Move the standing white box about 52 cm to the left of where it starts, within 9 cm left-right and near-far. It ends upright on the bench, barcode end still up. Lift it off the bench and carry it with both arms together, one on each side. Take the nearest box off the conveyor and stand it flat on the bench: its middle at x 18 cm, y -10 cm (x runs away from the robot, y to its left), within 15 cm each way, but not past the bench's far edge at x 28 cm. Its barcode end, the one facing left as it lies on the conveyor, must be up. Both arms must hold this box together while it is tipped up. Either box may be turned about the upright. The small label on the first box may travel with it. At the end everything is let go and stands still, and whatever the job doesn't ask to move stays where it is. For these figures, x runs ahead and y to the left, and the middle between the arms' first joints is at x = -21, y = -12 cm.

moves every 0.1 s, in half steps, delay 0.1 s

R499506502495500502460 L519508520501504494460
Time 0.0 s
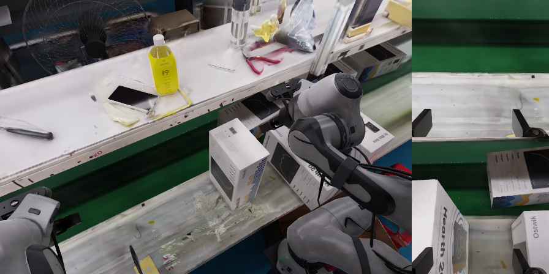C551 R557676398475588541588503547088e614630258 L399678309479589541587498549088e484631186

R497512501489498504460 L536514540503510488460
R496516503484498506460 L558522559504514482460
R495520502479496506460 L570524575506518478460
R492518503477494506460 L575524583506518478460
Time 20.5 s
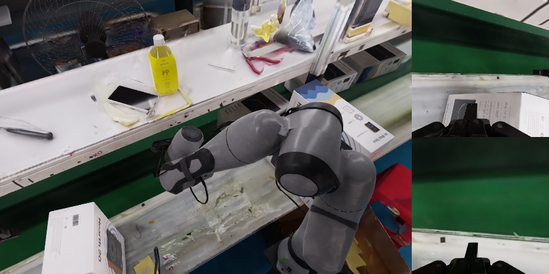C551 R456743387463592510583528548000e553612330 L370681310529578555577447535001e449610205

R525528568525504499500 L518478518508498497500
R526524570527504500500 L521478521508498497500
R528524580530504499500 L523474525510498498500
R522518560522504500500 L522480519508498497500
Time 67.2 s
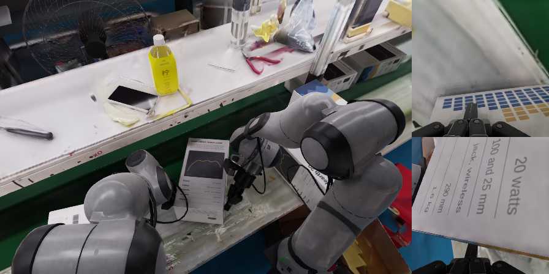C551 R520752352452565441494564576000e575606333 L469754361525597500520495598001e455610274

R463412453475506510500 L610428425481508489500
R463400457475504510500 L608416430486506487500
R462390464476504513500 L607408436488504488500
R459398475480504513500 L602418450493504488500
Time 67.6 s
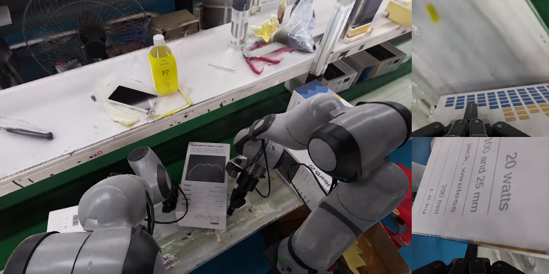C551 R522747346452560437495570571000e579605330 L471750354526596492521503598001e455609270

R454412484485506513500 L597432461497504488500
R453424492489506513500 L596448467497504488500
R451432496490504511500 L594460468497504488500
R452434499490504511500 L595464471496504489500
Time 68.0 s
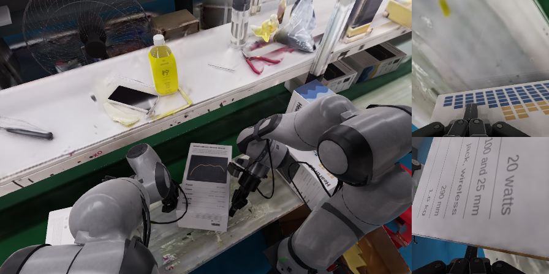C551 R523744344451558435494572569000e582604328 L472746353526596491520503598001e455607266

R451436500490504511500 L594464472496504489500
R451436500490504511500 L594464472496504489500
R451436500490504511500 L594464472496504489500
R450412502490504515500 L595440466495504487500
R450386502489506522500 L594414459494504486500
R451362505487506522500 L592388458496502485500
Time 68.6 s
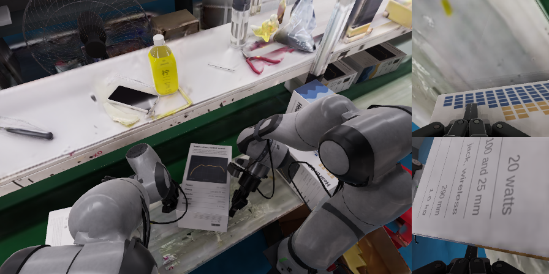C551 R523743343451557434493573568000e583604326 L472744352526596490520504598001e454607264

R451372509489508522500 L592398463498502486500
R453364515490508520500 L591390464503500486500
R452360517491510518500 L589388463506498483500
R450352516489508517500 L588380461507496481500
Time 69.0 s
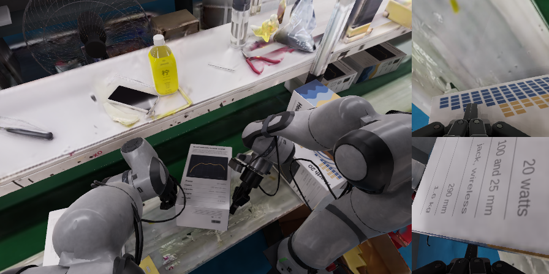C551 R523733343448552433490574566000e590603321 L471733352528596493518502598001e453605256

R449346517489508517500 L585372457510494480500
R451368518491508513500 L588396456507498481500
R453370519493508514500 L587396454508498479500
R452370521492508512500 L588396452511496478500
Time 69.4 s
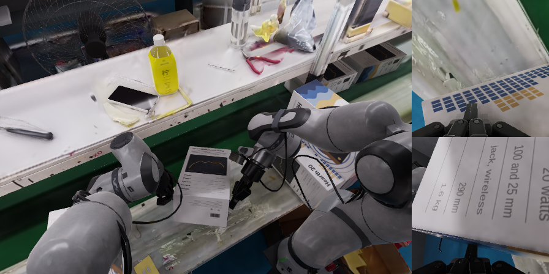C551 R521721343445549432488576564000e597603314 L470721352530595500514496599001e452603245

R450364525493508510500 L585388453514494476500
R449360526493506510500 L585380455517494475500
R447358526496506509500 L584378452519494474500
R449362526496508507500 L585380453521494475500
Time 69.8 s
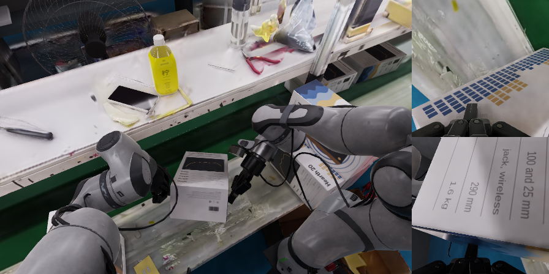C551 R519710344444546432486576563000e602604308 L468710352533594509508488599001e451603234

R450366525496508505500 L586384451522496477500
R450372520496508505500 L589388454526496479500
R452376517496506505500 L592392458528498480500
R452384512495506502500 L595400466529498481500
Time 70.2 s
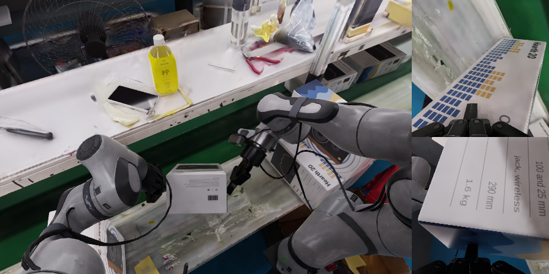C551 R517698347442546433488576564000e606606303 L465698349535592520503477597001e450605220

R454390507495506502500 L596406471531496482500
R455402500494506499500 L599420479530496484500
R457410497492504498500 L600430482530496484500
R459422493492504498500 L603446486523498485500
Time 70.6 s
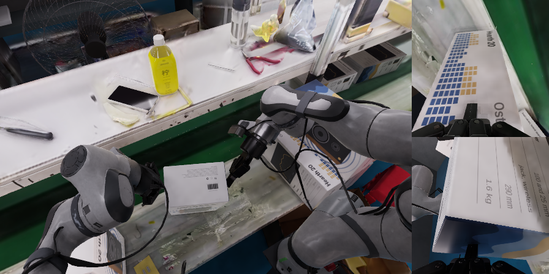C551 R516691349441548435491576564000e608607300 L465690347535588533498466594001e450609209

R461430494493502501500 L603456486516502486500
R460434496494502504500 L603462490511504486500
R459436498493502505500 L601462494509506487500
R460436500493504505500 L598462499509506487500
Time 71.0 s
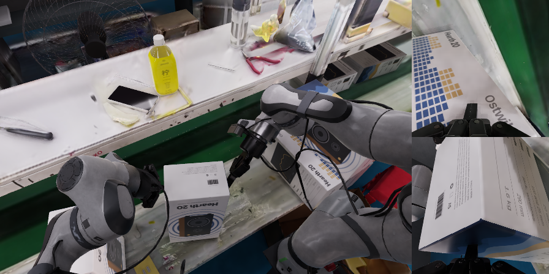C551 R516690349442549434492577564000e609607299 L465689346535586536496463593001e451611204

R461438499493504505500 L598462499509506487500
R459438498493504505500 L598462499509506487500
R459438498493504505500 L598462499508506488500
R459438498493504505500 L598462499508506488500
R459438498493504505500 L598462499508508488500
R457446497496504507500 L593472496502508487500
R453454497498504508500 L589484495497508488500
R455466496499504506500 L586494493495506487500
R459476498500506504500 L584502492495506487500
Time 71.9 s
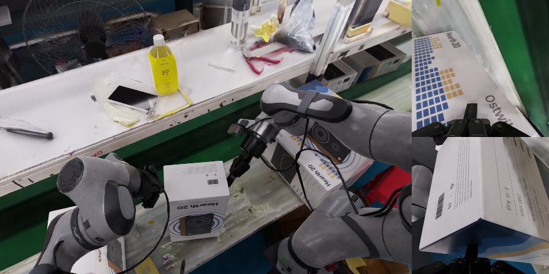C551 R516691349442549435492576564000e608607299 L465690345535587536495464593001e451610205

R463482498498506504500 L579502494497504488500
R468484498 L573496496499504488500
R470480498498504504500 L573486500501504489500
R471476499 L565480503503502490500
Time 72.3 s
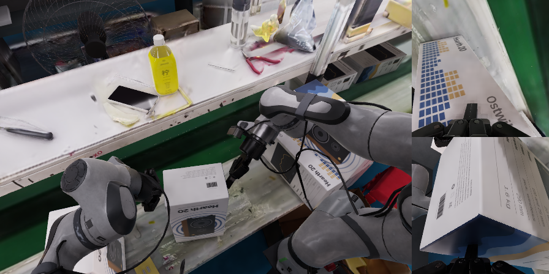C551 R516693348442550435494576565000e608607299 L465694344535588533495467594001e451610206

R475478501 L560482505504502491500
R478480500499502502500 L553482506504502491500
R480482499 L548484506506500492500
R484484501 L543484508505500494500
R484484501 L543484508505500494500
R484484501 L543484508505500494500
R482484500 L543484508505500494500
R482484500 L543484508505500494500
R482484500 L543484508505500494500
R482484500 L543484508505500494500
R483484498 L543484508505500494500
R483484498 L543484508505500494500
R504488502499500502540 L514488503503498495540
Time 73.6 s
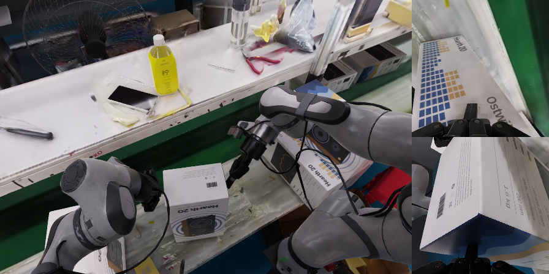C551 R516693348442550435494576565000e608607299 L465694344535588533494467594001e451610206

R523492502499498502540 L485490499499496497540
R530492503500498500540 L473492496499496497540
R555482502498496499540 L453478497501494498540
R576470504498496499540 L432470493500494500540
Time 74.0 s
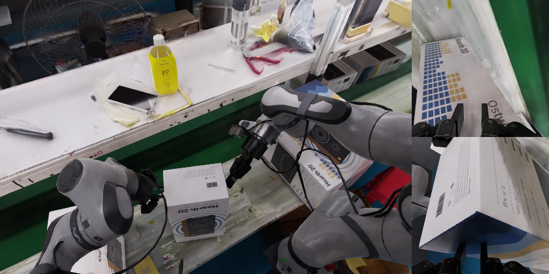C551 R518693349442550436493575565029e609607298 L462694344535588533491469594033e452610206

R589446505497496501540 L424448492502494501540
R590422506497498501540 L424430492505496503540
R578402505500498500540 L440410495507500504536
R564392502499498497534 L455400496507502504527
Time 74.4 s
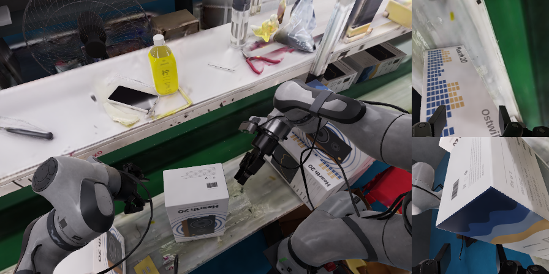C551 R528686351441548436491575565063e611609294 L451686343535587534486468594072e453611204

R547418499498498495525 L475424497505504503517
R535448497497496492516 L485454499504504502507
R529476496497496492508 L493484501
R525490494495496491500 L495498502
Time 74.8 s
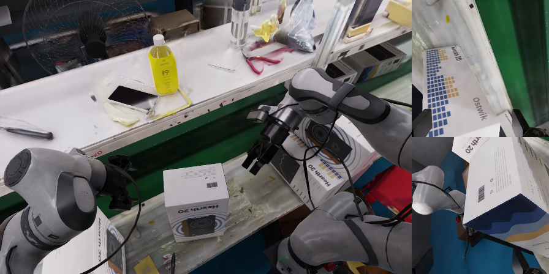C551 R530676351440549437490574566088e614611289 L449677342535586536487466593088e454612201

R524494496495498493500 L496500503
R522494495495498493500 L496500503
R522494495495498493500 L496500503
R522494495495498493500 L496500503
R522494495495498493500 L496500505
R522494495495498493500 L496500505
R521492499495498493500 L496500505
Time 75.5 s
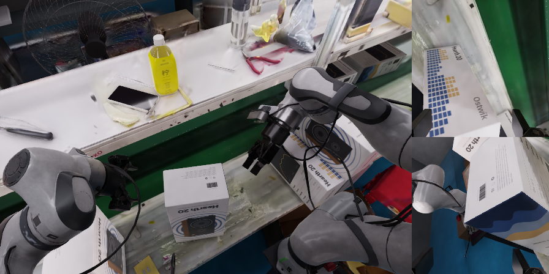C551 R531676351441549436490575566088e614611289 L448677342535587536487466593088e454612201

R515492501496498494500 L496500503
R508494502 L496500503
R505496503 L498500504
R503498504
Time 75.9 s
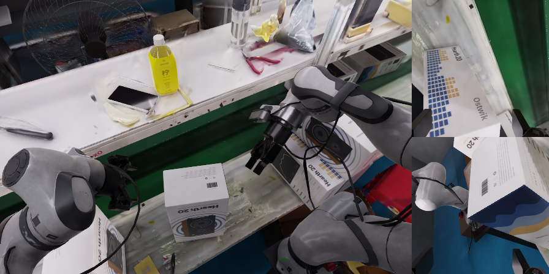C551 R533676350442549435491576565088e614611289 L448677342535587536488466593088e454612201

hold
hold
hold
hold
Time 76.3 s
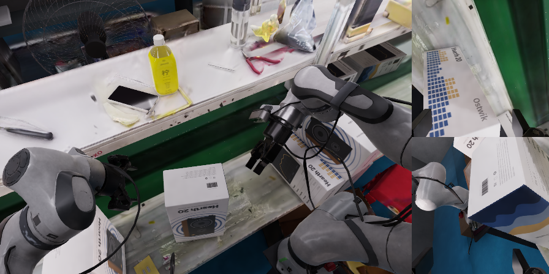C551 R533675350442549435491576565088e614611289 L448677342534587536488466593088e454612202

hold
hold
hold
hold
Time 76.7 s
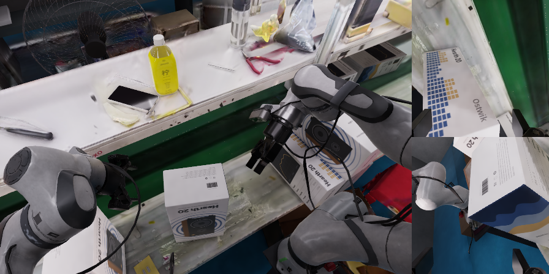C551 R533675351443549434492576564088e614611290 L448677342534587536489466593088e454612202

hold
hold
hold
hold
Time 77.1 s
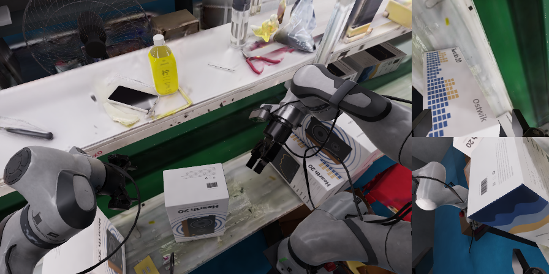C551 R533675351443549434492576564088e613611290 L448677342534587536489466593088e454612202

hold
hold
hold
hold
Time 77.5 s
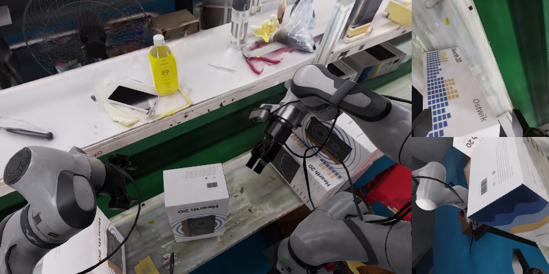C551 R533675351443549434492576564088e613611290 L448677342534587536488466593088e454612202

hold
hold
hold
hold
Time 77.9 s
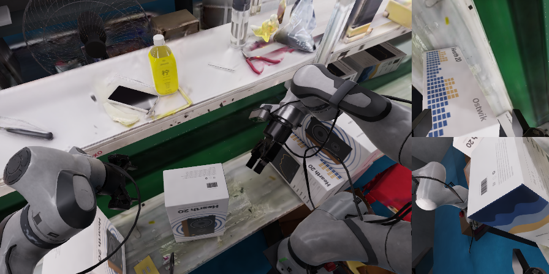C551 R533675351443549434492576564088e613611290 L448677342534587536488466593088e454612202

hold
hold
hold
hold
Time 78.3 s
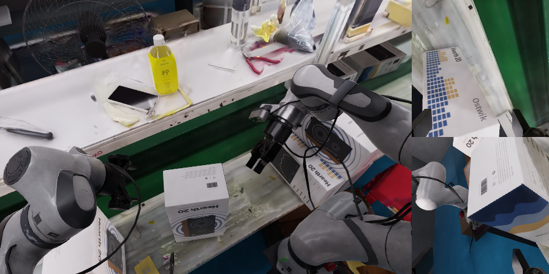C551 R533675351443549434492576564088e613611290 L448677342534587536488466593088e454612202

done
